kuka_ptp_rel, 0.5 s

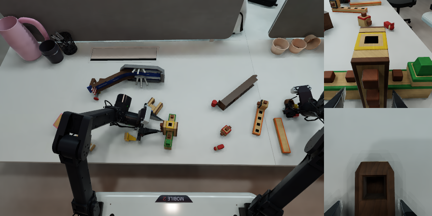R joints -37 122 89 -33 -22 -40, 426 -551 18, 48 8 -87, 13 -99 -2, 61. L joints -14 118 65 -17 73 75, 332 54 57, -14 -95 -27, -99 16 -5, 49. Camera 2 7 865, 46 4 -89, 1 -100 -4

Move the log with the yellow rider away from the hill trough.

R: PTP_REL {A1 0.01, A2 0.30, A3 0.01, A4 0.31, A5 -0.31, A6 0.00}
R: GRIP(21.8)
L: PTP_REL {A1 2.29, A2 0.11, A3 2.84, A4 -10.66, A5 0.21, A6 8.14}
L: GRIP(49.1)
